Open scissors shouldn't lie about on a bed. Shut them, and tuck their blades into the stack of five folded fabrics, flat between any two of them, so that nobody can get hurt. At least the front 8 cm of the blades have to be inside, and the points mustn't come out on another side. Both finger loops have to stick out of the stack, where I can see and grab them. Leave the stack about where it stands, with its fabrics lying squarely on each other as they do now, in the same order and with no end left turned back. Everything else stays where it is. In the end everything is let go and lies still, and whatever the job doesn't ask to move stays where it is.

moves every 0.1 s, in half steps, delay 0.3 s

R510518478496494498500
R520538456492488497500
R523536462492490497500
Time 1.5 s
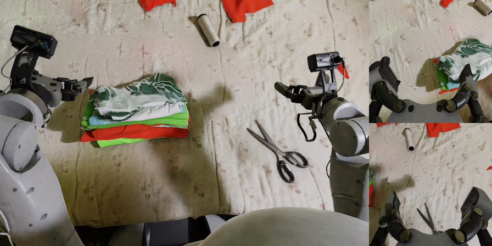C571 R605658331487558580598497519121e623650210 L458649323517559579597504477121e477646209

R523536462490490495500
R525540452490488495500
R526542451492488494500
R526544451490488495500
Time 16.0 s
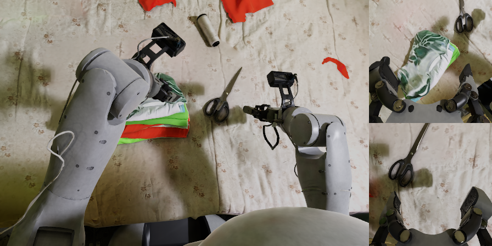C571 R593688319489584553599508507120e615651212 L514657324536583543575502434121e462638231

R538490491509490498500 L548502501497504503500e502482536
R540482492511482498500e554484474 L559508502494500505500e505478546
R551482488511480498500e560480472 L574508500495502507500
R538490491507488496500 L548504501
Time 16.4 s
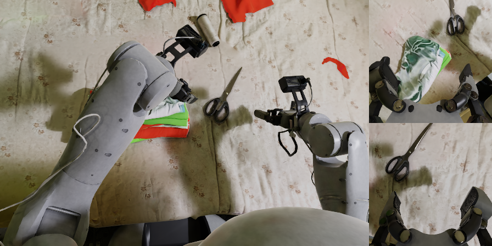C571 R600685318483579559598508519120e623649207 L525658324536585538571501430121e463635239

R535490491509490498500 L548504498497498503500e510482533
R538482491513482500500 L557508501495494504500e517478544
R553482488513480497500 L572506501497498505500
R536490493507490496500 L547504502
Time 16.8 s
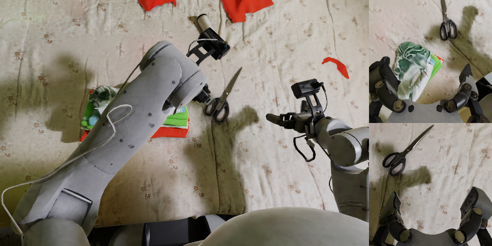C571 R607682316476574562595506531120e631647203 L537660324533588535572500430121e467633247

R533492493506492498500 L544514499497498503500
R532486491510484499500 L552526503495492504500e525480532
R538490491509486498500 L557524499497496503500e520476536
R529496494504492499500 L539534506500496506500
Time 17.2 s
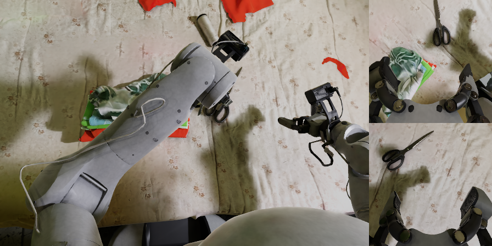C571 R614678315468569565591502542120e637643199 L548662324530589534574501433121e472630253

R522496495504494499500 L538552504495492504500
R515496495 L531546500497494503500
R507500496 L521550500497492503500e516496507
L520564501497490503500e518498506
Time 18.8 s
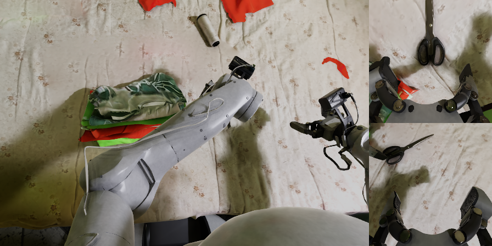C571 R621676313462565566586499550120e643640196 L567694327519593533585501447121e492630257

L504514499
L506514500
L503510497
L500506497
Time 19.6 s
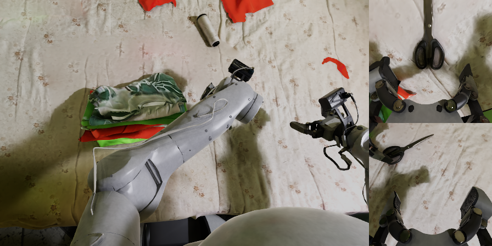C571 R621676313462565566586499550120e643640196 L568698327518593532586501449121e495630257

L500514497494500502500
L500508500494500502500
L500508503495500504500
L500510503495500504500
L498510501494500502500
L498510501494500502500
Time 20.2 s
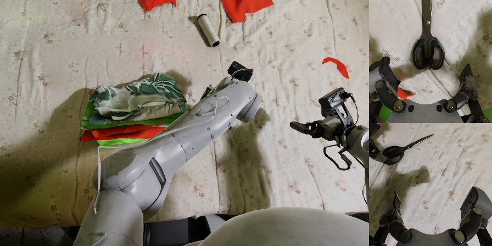C571 R621676313462565566586499550120e643640196 L568701326517594529586501448121e497629257

L500510503494500502500
L501508502495500504500
L500508503495500504500
L500510503494500502500
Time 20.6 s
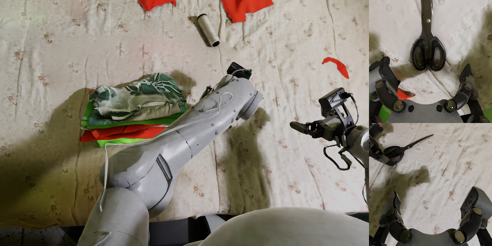C571 R621676313462565566586499550120e643640196 L568704326515596525585501448121e500627258

L498510501494498502500
L500510503495500504500
L501510502494500502500
L500508503
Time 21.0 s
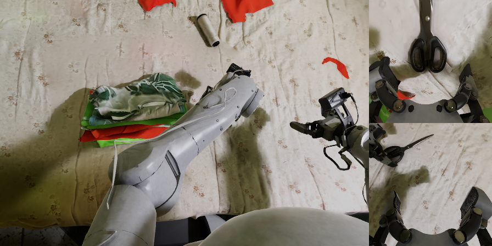C571 R621676313462565566586499550120e643640196 L568706326512597521585501448121e504625259

L498508504497500503500
L500510503495500504500e525476513
L503508503
L497508505500502503500
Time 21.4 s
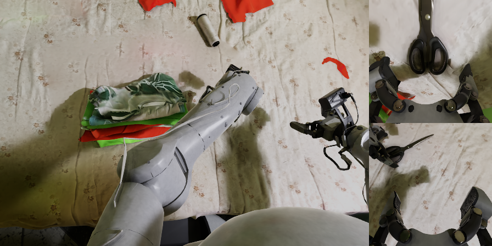C571 R621676313462565566586499550120e643640196 L567709326510598517585500448121e508623260

L498512501
L500510503
L500508503
L501508504
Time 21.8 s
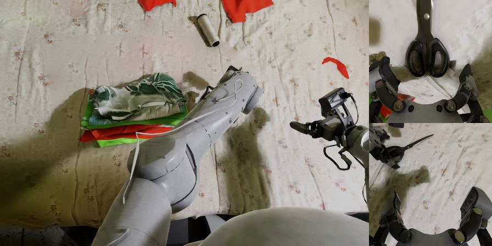C571 R621676313462565566586499550120e643640196 L568712326509598515585500447121e512620261

L501506502
L501502502
L501502502
L501502502
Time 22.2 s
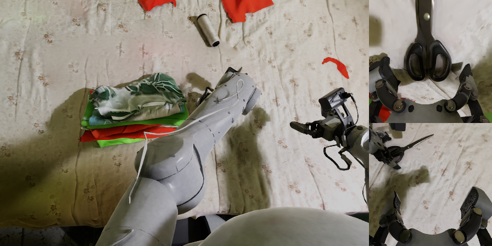C571 R621676313462565566586499550120e643640196 L567714326509598515585501447121e515619261

L500500500
hold
hold
hold
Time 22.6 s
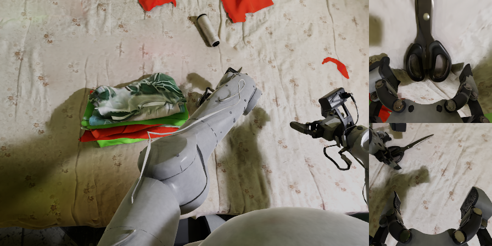C571 R621676313462565566586499550120e643640196 L568714326509598515585501447121e516618261

hold
L499494498498500501460
L499488498498502501460
L505494496497502500460
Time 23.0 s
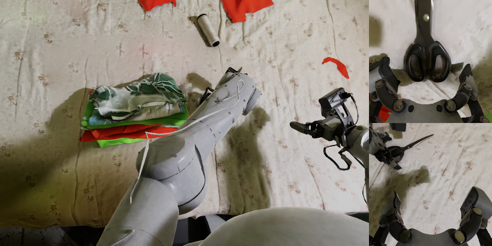C571 R621676313462565566586499550120e643640196 L568714326509598516585501447121e515618261

L502502496497500500460
L502504493499500498460
L500504494499500498460
L500506494499500498460
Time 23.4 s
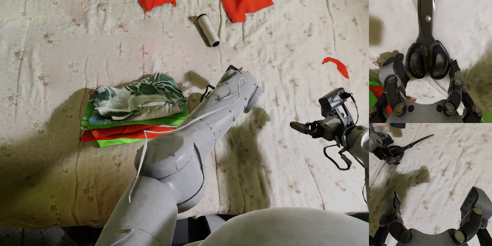C571 R621676313462565566586499550120e643640196 L567712327508599515585502447082e514618262

L500506494
L500506494
L500504494
L500506494
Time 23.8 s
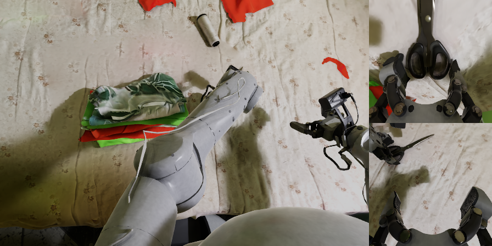C571 R621676313462565566586499550120e643640196 L568712327508598515585501447082e513619262

L500506494
L499476493500502500490
L499446493500506500490
L503450503502506499490
L502448506503506497490
L498434504503506500490
L500434506504506499490
L500432506504506499490
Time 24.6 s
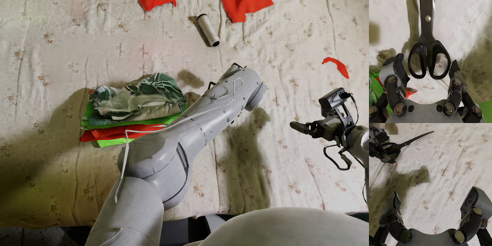C571 R621676313462565566586499550120e643640196 L567704325509599514583500444082e506621263

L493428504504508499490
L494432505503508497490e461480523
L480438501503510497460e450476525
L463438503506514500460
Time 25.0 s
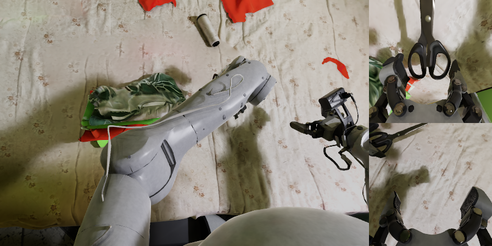C571 R621676313462565566586499550120e643640196 L566692324509599515581501441075e499621265

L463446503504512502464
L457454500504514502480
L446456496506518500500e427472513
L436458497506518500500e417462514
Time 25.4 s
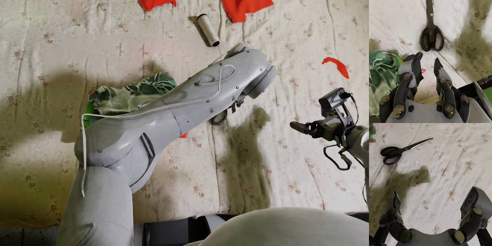C571 R621676313462565566586499550120e643640196 L562680324511598515576501435011e489617268

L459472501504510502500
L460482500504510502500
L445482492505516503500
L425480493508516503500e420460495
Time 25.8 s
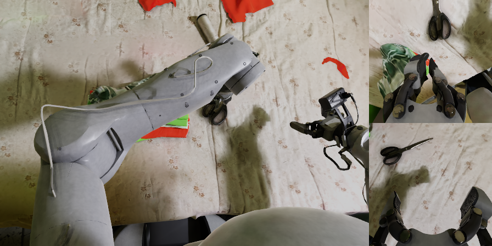C571 R621676313462565566586499550120e643640196 L551672322513598516568503427000e475613270

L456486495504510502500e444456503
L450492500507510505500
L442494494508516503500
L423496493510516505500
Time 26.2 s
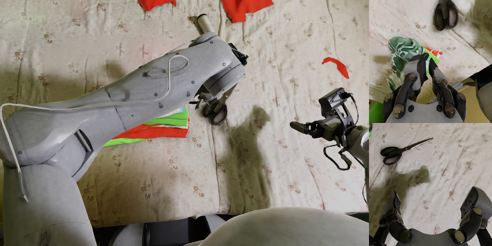C571 R621676313462565566586499550120e643640196 L541669321513598517561506421000e464609269

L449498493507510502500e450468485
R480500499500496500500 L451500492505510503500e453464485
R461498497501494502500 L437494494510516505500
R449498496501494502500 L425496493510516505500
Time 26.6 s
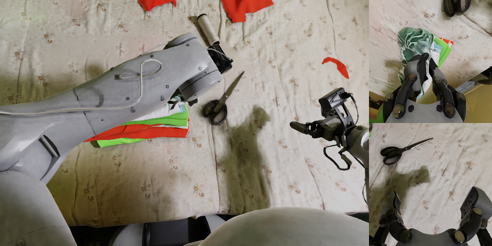C571 R621676313462565566586499550120e642640196 L529668319513597521553512416000e453604265

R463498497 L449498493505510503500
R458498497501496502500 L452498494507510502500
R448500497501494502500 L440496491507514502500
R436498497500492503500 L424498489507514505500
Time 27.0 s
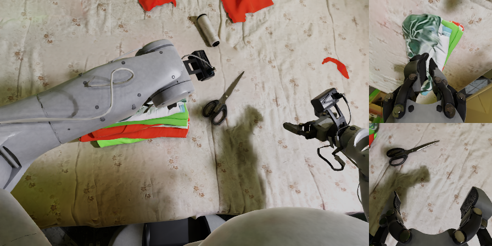C571 R614676312460565565585499553120e641641196 L517668318512596525544517412000e442598260

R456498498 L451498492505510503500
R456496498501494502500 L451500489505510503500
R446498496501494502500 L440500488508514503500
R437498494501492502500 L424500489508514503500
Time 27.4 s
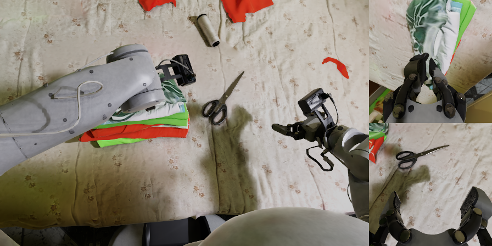C571 R605676312457564563582499557120e639642196 L505667316513595529535523409000e434595252

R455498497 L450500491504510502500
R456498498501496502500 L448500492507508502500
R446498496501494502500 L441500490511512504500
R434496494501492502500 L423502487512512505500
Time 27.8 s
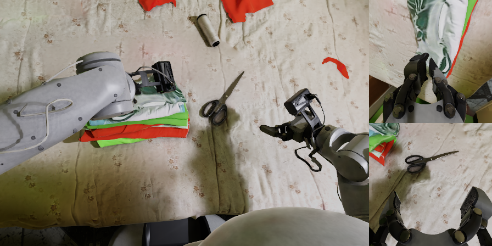C571 R595675311453564562580499561120e637643197 L493667315514594532526528408000e427591243

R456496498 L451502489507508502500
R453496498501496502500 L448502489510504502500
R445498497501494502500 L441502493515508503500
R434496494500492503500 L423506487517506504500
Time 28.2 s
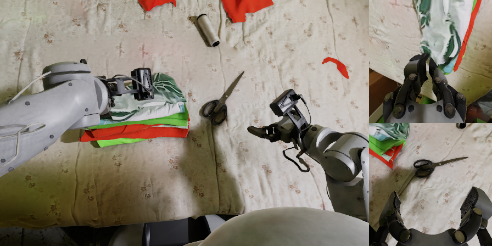C571 R585675310451563560577499564120e634645199 L481666313515591538518536408000e422586232

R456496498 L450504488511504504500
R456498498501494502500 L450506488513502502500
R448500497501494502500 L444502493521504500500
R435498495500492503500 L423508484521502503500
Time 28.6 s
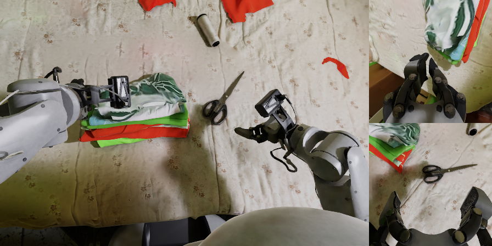C571 R575675309448562558574499567120e631646200 L469667312515587547513546412000e418582222

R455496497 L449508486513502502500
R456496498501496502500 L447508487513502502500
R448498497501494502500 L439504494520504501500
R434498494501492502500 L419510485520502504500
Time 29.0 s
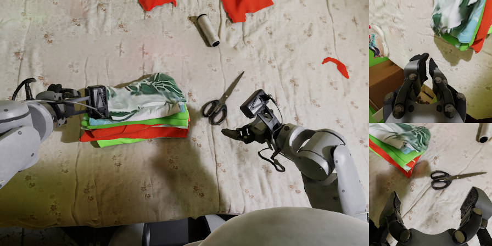C571 R565675308445562556571500570120e627648203 L458667311515579559510558419000e417577213

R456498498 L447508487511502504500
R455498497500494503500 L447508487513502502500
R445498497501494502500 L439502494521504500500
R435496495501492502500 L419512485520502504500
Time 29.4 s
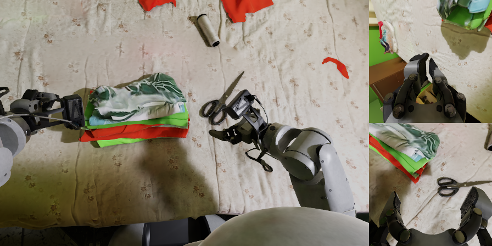C571 R555674307443561554568499573120e623649205 L446668310516571569507569428000e417573208

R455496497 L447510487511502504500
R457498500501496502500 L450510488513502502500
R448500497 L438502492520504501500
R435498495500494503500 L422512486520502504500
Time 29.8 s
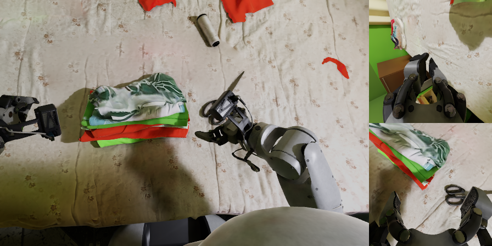C571 R545674306440560552565499576120e619650208 L434668309517561578505578438000e417572206

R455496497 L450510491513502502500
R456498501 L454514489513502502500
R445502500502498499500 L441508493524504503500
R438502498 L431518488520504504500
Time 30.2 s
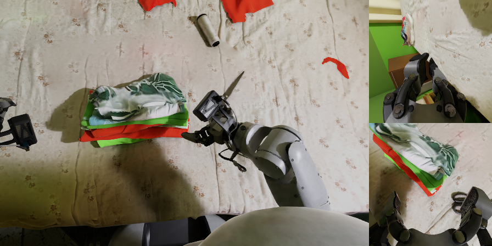C571 R536674305438560550563500578120e614651210 L422668307518550585502586449000e417574207

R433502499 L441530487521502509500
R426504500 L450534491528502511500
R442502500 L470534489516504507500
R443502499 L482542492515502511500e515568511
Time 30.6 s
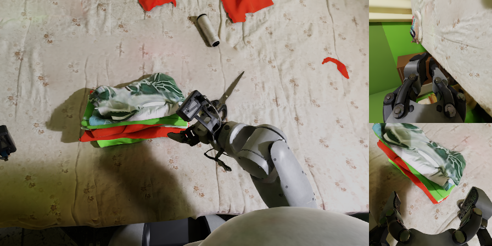C571 R526675305438560550562499579120e609651213 L410669307519535592499593464000e417580211

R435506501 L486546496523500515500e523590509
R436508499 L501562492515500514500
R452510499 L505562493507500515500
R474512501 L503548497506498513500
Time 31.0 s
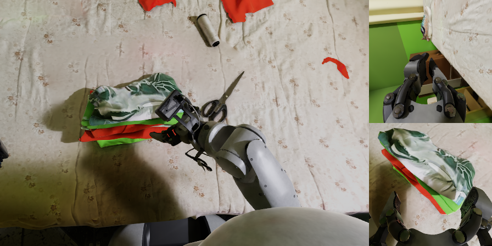C571 R514677305438560550562499579120e602651216 L404675306519520596490598481000e420593216

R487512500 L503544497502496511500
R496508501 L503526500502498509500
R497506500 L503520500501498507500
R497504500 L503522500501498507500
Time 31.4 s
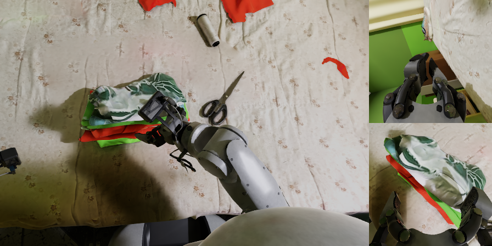C571 R506680305437560550561499579120e597650218 L406687305518517597480597486000e426609215

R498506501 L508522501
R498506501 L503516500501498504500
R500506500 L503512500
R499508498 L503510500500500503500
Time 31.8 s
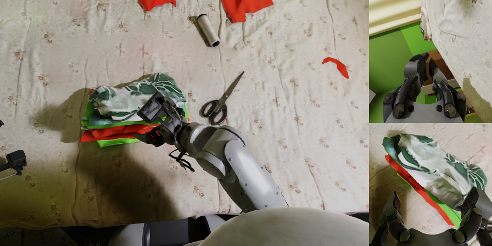C571 R506681305437560550562499579120e597650218 L407692305516518597475596487000e429614214

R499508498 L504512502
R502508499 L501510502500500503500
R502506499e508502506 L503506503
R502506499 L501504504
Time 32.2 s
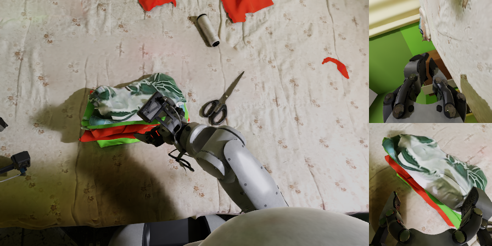C571 R506681305437559550562499579121e597650218 L408695305516518597473595486000e431617214

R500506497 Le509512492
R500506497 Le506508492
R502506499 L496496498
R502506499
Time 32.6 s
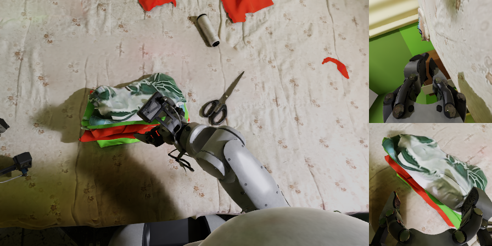C571 R506681305437559550562499579121e598650219 L408697305516519597471595486000e432619215

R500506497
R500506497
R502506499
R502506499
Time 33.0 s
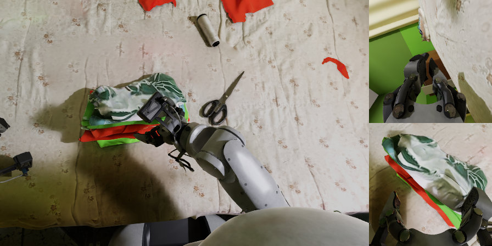C571 R506681305437559550562499579121e598650219 L408697305515519597472595486000e433619213

R509490498 L510478502489498496540
R517472498 L520456504478494490540
R538464501 L531438500471498485540
R554464504 L538440499467498483540
R566476504 L534442500470498486540
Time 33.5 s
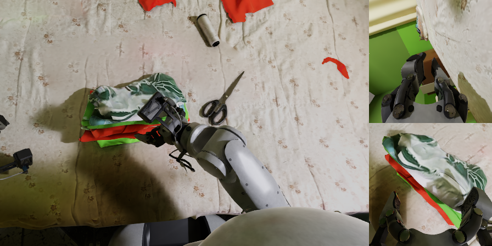C571 R507680305437560550561499579121e599650218 L408694306513524596474595480020e429613211

R572484504 L531444502475498487540
R568492502 L524454500480496489533
R569494504 L525460502479496491519
R572494501 L531466502478498490508
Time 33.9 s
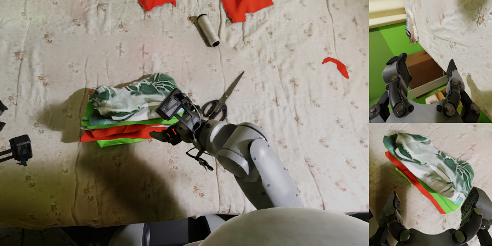C571 R517674305437560549561499579121e604651216 L414682306514543589486590459079e419589208

R578496504 L533462508480498489500
R548498504 L521472509490498495500
R548500506500504500500 L528478508490498495500
R559496504498506501500 L541484505481496490500
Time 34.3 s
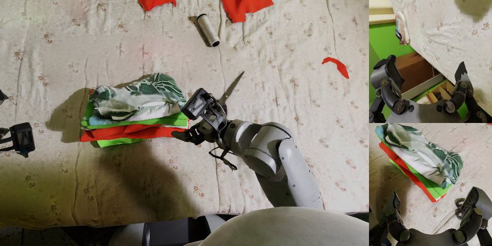C571 R531672305437560549561499579121e613651213 L419675306515557581494582444106e417575209

R576498509500508500500 L547472512480496489500
R546498505 L529478512489498494500
R548502506500504497500 L533484511490498495500
R559500510499506498500 L546492505482496492500
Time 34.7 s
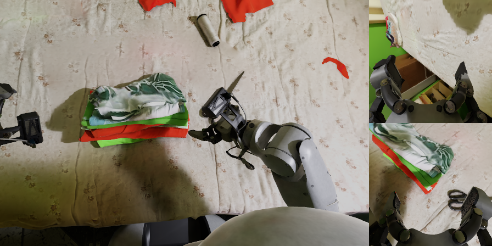C571 R543672306438560551564500577121e619650210 L426672306516566574501575433106e417569210

R576500514499510498500 L560484512481496487500
R548500506 L537486513491498492500
R548500506502506499500 L539486514491498492500
R559498510500506500500 L548490506481496490500
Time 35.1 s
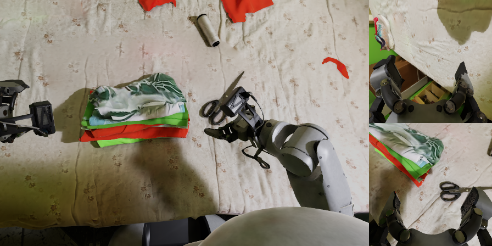C571 R554672308441561553567500575121e624649208 L434670307518574565506565425106e417568210

R574502513499508498500 L563482515482496489500
R548500509499506498500 L537486513492498494500
R548500509499506498500 L540486513491498492500
R560498512500508500500 L549490508481496490500
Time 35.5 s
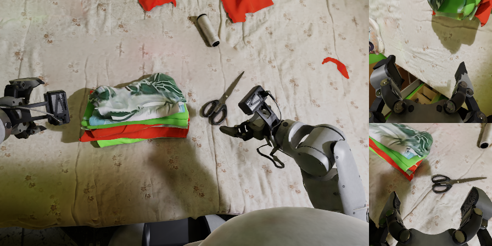C571 R565673310443561555570500571121e629648205 L443668308521580556512555417106e417571210

R576502514500510497500 L561482516481496487500
R546500508499506498500 L539486514491498492500
R546500508500506500500 L537486516491498492500e508554509
R560502509500508500500 L548490509481494490500e511568519
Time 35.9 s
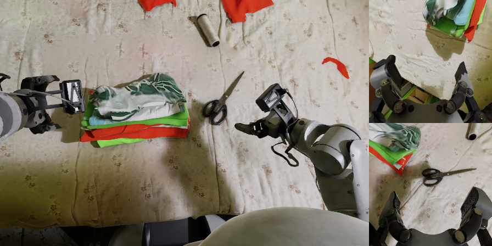C571 R577673312447562558574500568121e633646204 L452667308524586546517543411106e417579211

R576504511499510498500 L563486515483494486500
R546500508 L537488513492498491500
R548500509500506497500 L539490511492496494500
R560500512499508498500 L552494508486492493500
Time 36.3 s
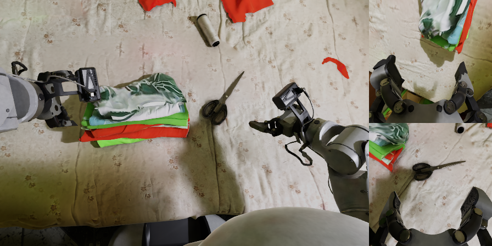C571 R588673313450562560577500564121e636645202 L461665310529589536522530407106e419591215

R576502514499510498500 L570490514485494489500
R548502509 L543492510492496494500
R546500508500506500500 L546494513496494495500e509510529
R559500510500506500500 L560496512493490495500e516516537
